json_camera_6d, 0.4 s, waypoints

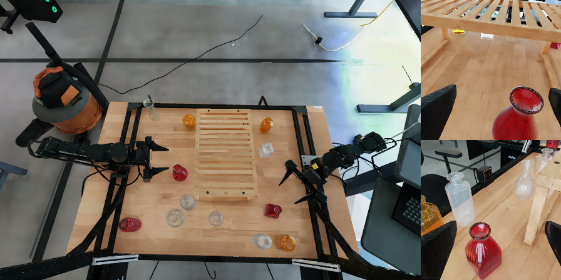R 302 202 741, -77 64 6, -57 -73 38, 80. L -188 81 820, 95 4 30, 11 88 -47, 80. Camera 927, 0 -42 -91
{"right": {"position": [0.302, 0.202, 0.741], "rotation": [-0.285, -0.256, -0.924, -0.574, -0.726, 0.378], "gripper": 0.080}, "left": {"position": [-0.188, 0.081, 0.820], "rotation": [0.279, -0.479, -0.833, 0.108, 0.877, -0.468], "gripper": 0.080}}

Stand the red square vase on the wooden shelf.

{"right": {"position": [0.317, 0.235, 0.765], "rotation": [-0.385, -0.092, -0.918, -0.616, -0.716, 0.330], "gripper": 0.080}, "left": {"position": [-0.205, 0.108, 0.820], "rotation": [0.487, -0.321, -0.812, -0.091, 0.906, -0.413], "gripper": 0.080}}
